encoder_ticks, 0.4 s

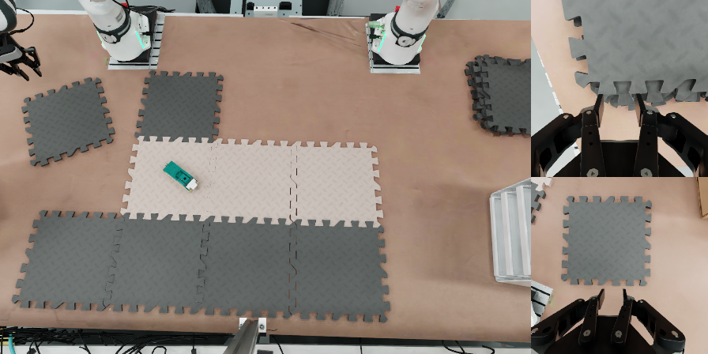R joints -46 -16 -13 -170 11 155 -92, 187 -796 108, 12 5 -99, 39 -92 0, 41. L joints 45 23 36 -128 -24 144 108, 82 1065 91, 1 1 -100, -15 -99 -1, 42. Camera 872 45 1041, -32 -2 -95, -2 100 -1
1525,1869,1896,119,2173,3814,1003,41,2561,2304,2460,596,1770,3685,3275,42

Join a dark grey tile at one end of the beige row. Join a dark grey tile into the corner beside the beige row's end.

1525,1869,1896,119,2173,3815,1003,42,2586,2342,2455,645,1755,3659,3279,42
